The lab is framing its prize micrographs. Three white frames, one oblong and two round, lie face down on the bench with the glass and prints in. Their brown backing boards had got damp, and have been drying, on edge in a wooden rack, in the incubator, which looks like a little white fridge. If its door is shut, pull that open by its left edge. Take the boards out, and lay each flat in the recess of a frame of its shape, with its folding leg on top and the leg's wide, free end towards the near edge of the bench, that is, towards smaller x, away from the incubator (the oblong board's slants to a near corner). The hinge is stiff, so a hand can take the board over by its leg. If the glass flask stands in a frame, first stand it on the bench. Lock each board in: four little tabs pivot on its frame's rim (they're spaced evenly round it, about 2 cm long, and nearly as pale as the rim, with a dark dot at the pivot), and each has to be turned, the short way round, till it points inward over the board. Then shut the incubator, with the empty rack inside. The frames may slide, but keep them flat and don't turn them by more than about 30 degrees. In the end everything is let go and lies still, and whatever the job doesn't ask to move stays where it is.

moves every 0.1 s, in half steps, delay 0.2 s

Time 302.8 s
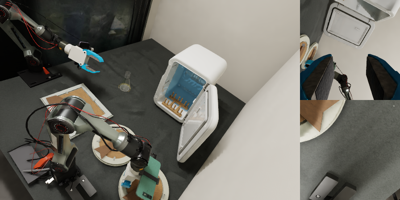C544 R530712326496600509483508402025 L473660453589501455520409537049

R507502503
R506504501
R504502502
R503500498
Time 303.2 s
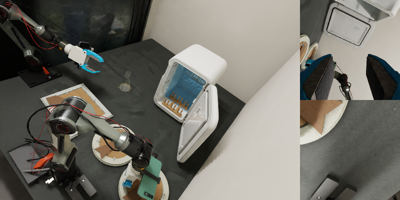C544 R531712326496600509483508402025 L473660453589501455520409537049

R502500496
R501496494
R500492496
R502482499500500500500
R503472501497498499500
R510468505494486494500
R514468510492476491500
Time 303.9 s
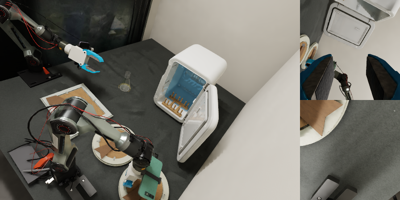C544 R532711326496600509483508402025 L473660453589501455520409537049

R523470514490466488500
R531472516485458484500
R537474517484454482500
R543474515484452479500
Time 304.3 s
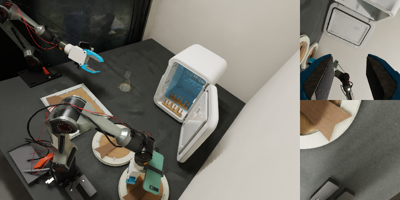C544 R534709329498600506495506400025 L473660453589501455520409537049

R546474516483452477500
R548474517483452477500
R549476518483452477500
R548476519483452480500
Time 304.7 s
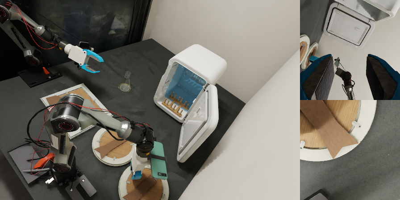C544 R539708333506600499521498402025 L473660453589501455520409537049

R549478521483452480500
R549478521483452480500
R553480521483452480500
R554482522481452481500
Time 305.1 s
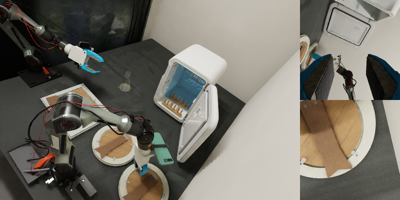C544 R545707338515599494545488412025 L473660453589501455520409537049

R554486525481452481500
R554486525481454481500
R543484515486466485500
R536486513487472487500
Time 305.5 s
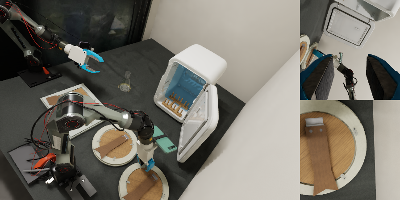C544 R552707343526596491564476427025 L473660453589501455520409537049

R532488510488474489500
R532488510488476489500
R531488509489478490500
R524488504493484493500
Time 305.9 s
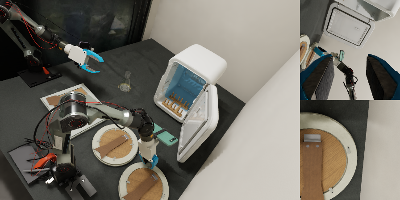C544 R557707346532594490573469440025 L473660453589501455520409537049

R521490503493486493500
R521492503495488492500
R522496505495488492500
R519500504493486493500
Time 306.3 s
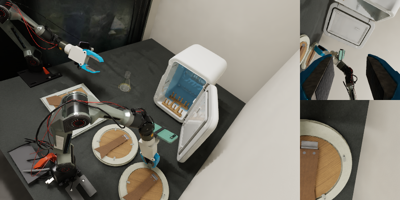C544 R559707347535593490577466446025 L473660453589501455520409537049

R514498500494490494500
R510494496495492496500
R507492496495494496500
R506490494496496498500
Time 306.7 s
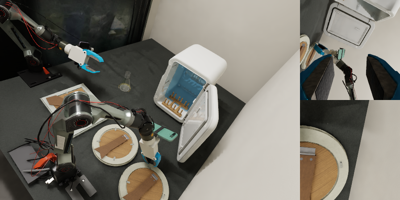C544 R561708348537592490579463450025 L473660453589501455520409537049

R506490494
R506490494
R504490495
R505492497
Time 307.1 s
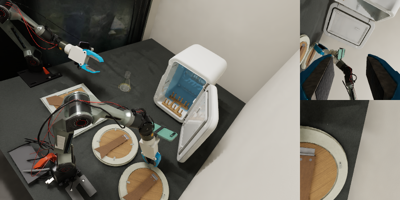C544 R561708348538592490579463452025 L473660453589501455520409537049

R503492498
R502492499
R502494499
R500496500
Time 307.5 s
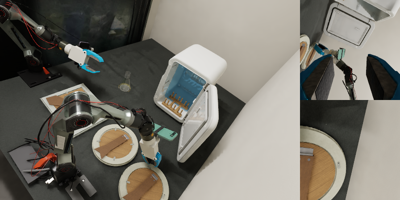C544 R562708348538592489579462453025 L473660453589501455520409537049

hold
R500504500
R500510500
R500516500
R498516501
R498514501
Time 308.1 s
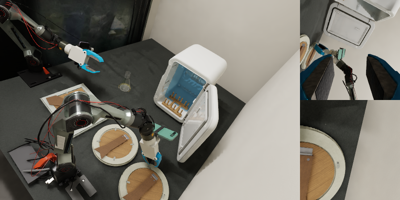C544 R562708348538592489580461453025 L473660453589501455520409537049

R498512501
R498512501
R498512501
R498510501
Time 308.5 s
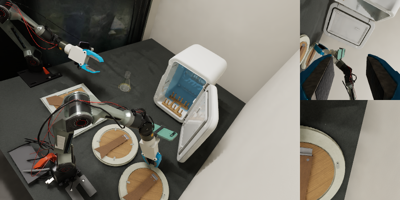C544 R562708348539592489580461454025 L473660453589501455520409537049

R498508501
R498508501
R498506501
R498504501
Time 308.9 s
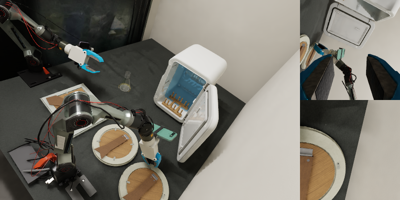C544 R562709348539592489579461454025 L473660453589501455520409537049

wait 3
R502506499
R502512499
R502510499
R500508500
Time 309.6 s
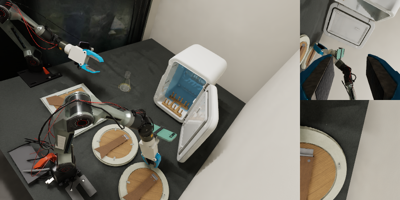C544 R562710348538592489579461453025 L473660453589501455520409537049

R497508499
R494508499
R492508495
R491508494
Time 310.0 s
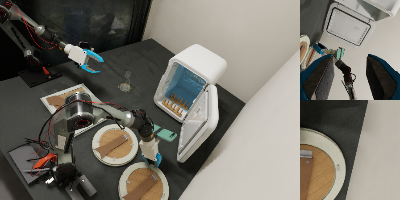C544 R562710348540591490579460453025 L473660453589501455520409537049

R489508490
R487508487
R484508486499498503500
R482510483499494503500
R479510482498488504500
R478510483498484504500
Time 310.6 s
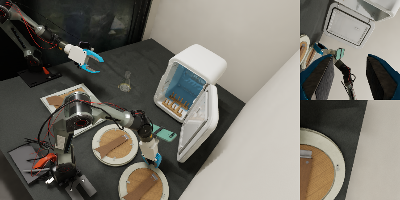C544 R563710348541591490579460454025 L473660453589501455520409537049

R478510483497482507500
R477510482497480507500
R477510482499482506500
R477510482499482506500
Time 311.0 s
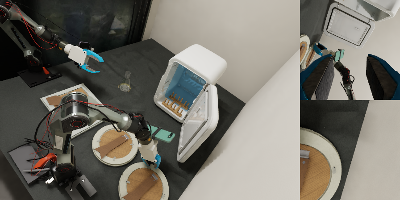C544 R562710347542590494583459462025 L473660453589501455520409537049

R479510482499490506500
R483510480497494507500
R484510479497498507500
R483510477497500507500
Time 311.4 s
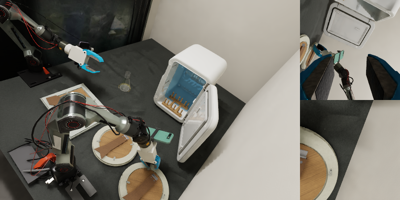C544 R562710346543590498585458469025 L473660453589501455520409537049

R483510477499500506500
R484510479499500506500
R484510479499500506500
R484510479499502506500
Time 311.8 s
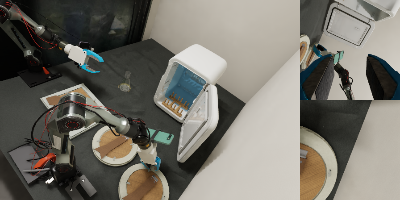C544 R562710344543590497586458470025 L473660453589501455520409537049

R484510479499502506500
R486510478499502506500
R485510481499500506500
R484510486499500506500
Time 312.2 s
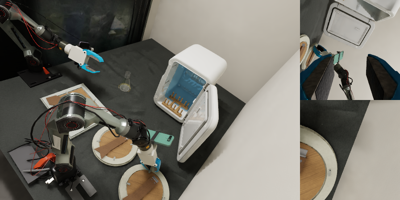C544 R562710342543590497585458469025 L473660453589501455520409537049

R486508492499500506500
R485508495500500507500
R483506496502500506500
R482504497
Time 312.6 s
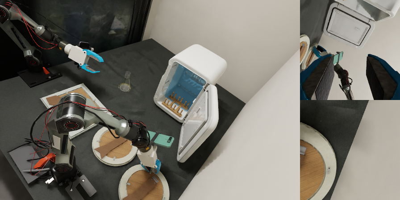C544 R562710341543590497586458470025 L473660453589501455520409537049

R483500496
R485496498
R487486499499498506500
R492476498498496504500
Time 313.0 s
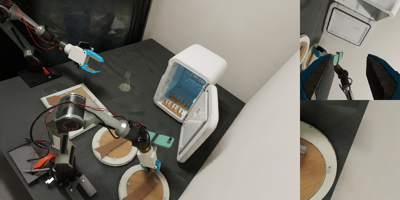C544 R561710340542591497586459470025 L473660453589501455520409537049

R502470492492486503500
R515464483487476499500
R530464476481466496500
R537468472476460496500
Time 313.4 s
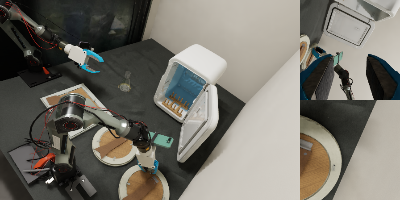C544 R558710339537593496589463473025 L473660453589501455520409537049

R537476469476456499500
R535482469475454502500
R534484467475452502500
R534484467478452502500
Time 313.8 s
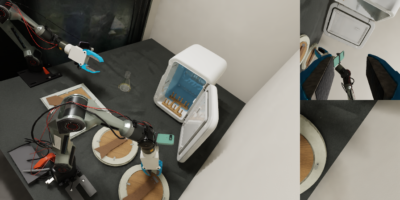C544 R562707335538593494593462497025 L473660453589501455520409537049

R535482466478452502500
R535482466478452502500
R535484469479452501500
R535484469479452501500
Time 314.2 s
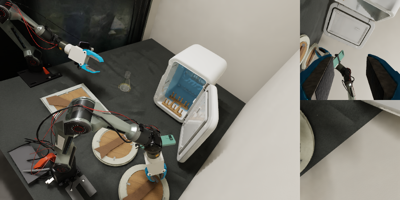C544 R566706330536593493591467525025 L473660453589501455520409537049

R535484466481452503500
R535484466481452503500
R535484466482450502500
R535486466483450503500
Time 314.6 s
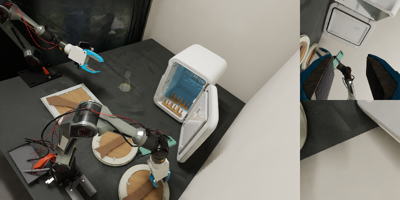C544 R570706325534594493582474551025 L473660453589501455520409537049

R535486466483450503500
R535486466483450503500
R527486476488466500500
R524486478490470499500
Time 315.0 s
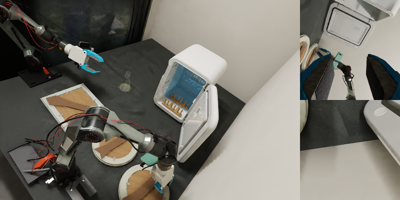C544 R574706320532595495566482573025 L473660453589501455520409537049

R524488478492472498500
R527486478492470498500
R523486483492478498500
R521486484494480499500
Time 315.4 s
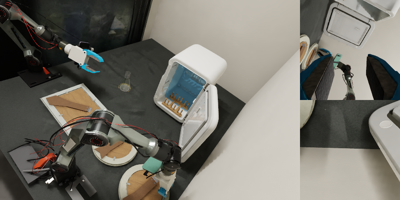C544 R576706316530595497553486584025 L473660453589501455520409537049

R521486484494480499500
R522488482494476499500
R523488483493476497500
R520488487493484497500
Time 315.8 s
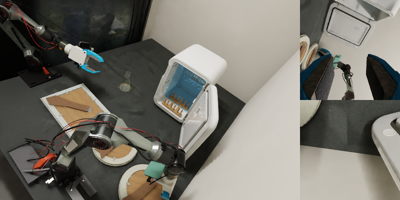C544 R577707314529596498543489590025 L473660453589501455520409537049

R516486492495492496500
R516484495497496495500
R514484496498498494500
R514484496
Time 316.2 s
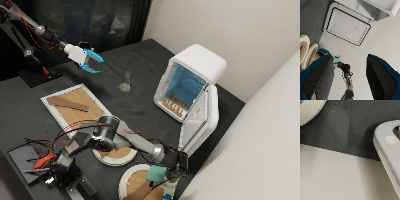C544 R579707313528596498536491593025 L473660453589501455520409537049

R514484496
R512486497
R509488499
R504492500
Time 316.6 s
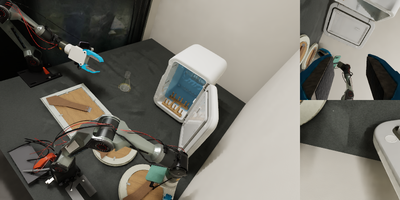C544 R579707313529596498535491593025 L473660453589501455520409537049

R502494499
R502494499
R502494499
R502496499
R502496499
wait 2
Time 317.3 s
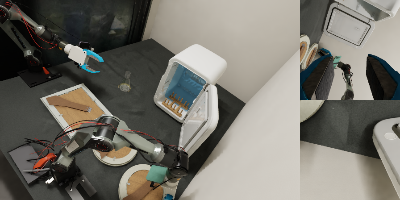C544 R580706312530595498535491593025 L473660453589501455520409537049

R503506498499494503500
R504514495498490504500
R503520493499488506500
R497524495500492507500
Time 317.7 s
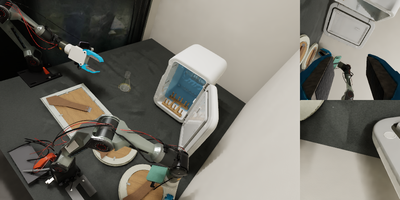C544 R581705312531595498533491594025 L473660453589501455520409537049

R493528497501496509500
R493530500501498509500
R491532501501500509500
R491528501501500509500
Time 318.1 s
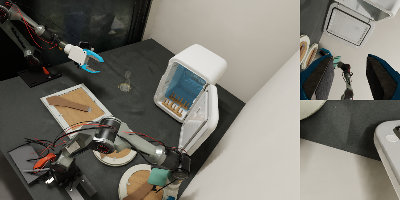C544 R581706311530595499530492595025 L473660453589501455520409537049

R491522501500500507500
R494518502
R494516502
R492516503
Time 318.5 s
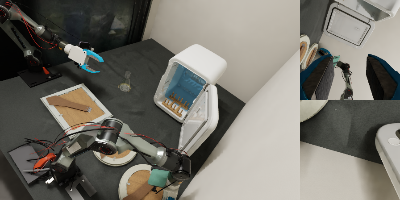C544 R581708311528596499529492595025 L473660453589501455520409537049

R492516503
R493512504
R497508502
R498504501
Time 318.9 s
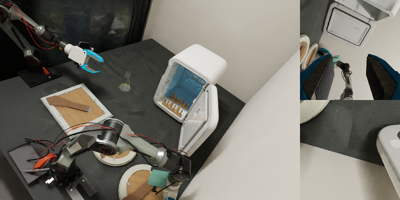C544 R581709311527596499529493595025 L473660453589501455520409537049

hold
hold
hold
hold
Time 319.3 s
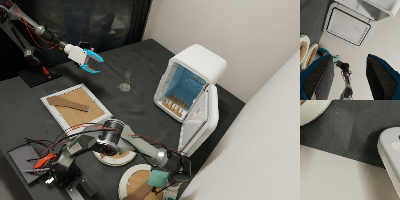C544 R580710311526596499529493595025 L473660453589501455520409537049

R500504496
R502508492
R502512489
R501516487
R501516483
R501518483
R501518487
R501518490
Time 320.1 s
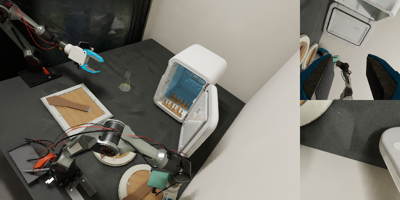C544 R581711310526596499530493595025 L473660453589501455520409537049

R499518491
R499518491
R500518493
R500516493
R497516495
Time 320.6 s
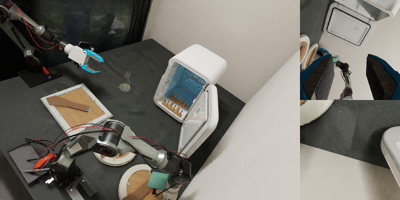C544 R581711309527596499529493595025 L473660453589501455520409537049

R496516498
R494514499
R494516499
R493516500
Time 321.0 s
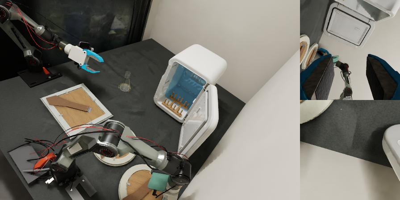C544 R582711308528596499529493595025 L473660453589501455520409537049

R493514500
R492514503
R492514503
R492514503
R492504503
R491494501
R492494503
R492496505
R492496505
R493496504
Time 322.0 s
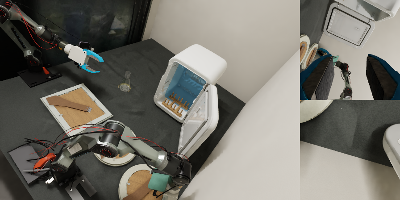C544 R582711308528596499529493595025 L473660453589501455520409537049

R493500504
R493502504
R493502504
R493502504
R493502504
R493502504
R490502506
R486502509
R485502510
R481502512
R477504512
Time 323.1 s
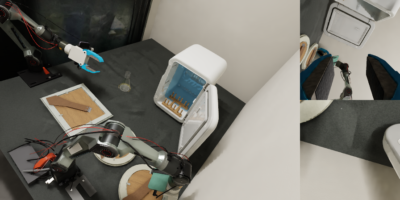C544 R582711308528596499529493595025 L473660453589501455520409537049

R477504512
R474504512
R473504513
R469504515502500506500
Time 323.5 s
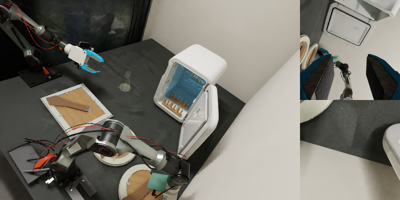C544 R582710308530595498529493595025 L473660453589501455520409537049

R467504516502500506500
R467504519503500508500
R468504520503500508500
R469504522503500508500
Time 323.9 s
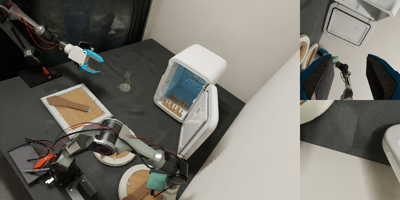C544 R581710308531595498529493595025 L473660453589501455520409537049

R468504525503498508500
R469504526503498508500
R469504526503498508500
R470504528502498506500
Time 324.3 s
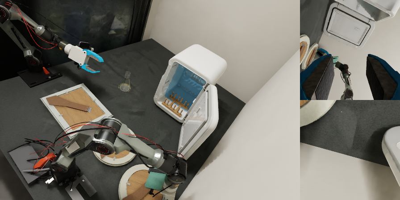C544 R580710309530595498530493595025 L473660453589501455520409537049

R472504530502500506500
R475504528503500508500
R476504525504500507500
R476504525504498507500
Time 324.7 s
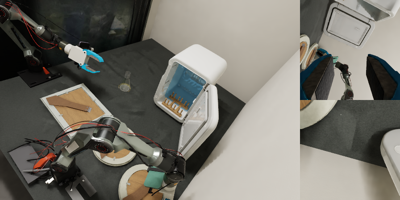C544 R579710309530595497529494595025 L473660453589501455520409537049

R476504525504498507500
R475502520504498507500
R477500517504498507500
R480496513503500505500
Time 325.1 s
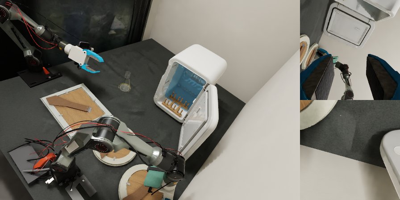C544 R578710310530595497529494595025 L473660453589501455520409537049

R483492511
R486482511
R495468510
R496448517502500496500
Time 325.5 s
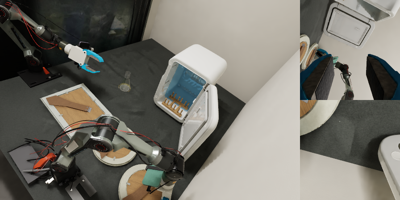C544 R576711311527596498529494595025 L473660453589501455520409537049

R504426521501500490500
R516404525499500479500
R524388530497500473500
R524392527497502473500
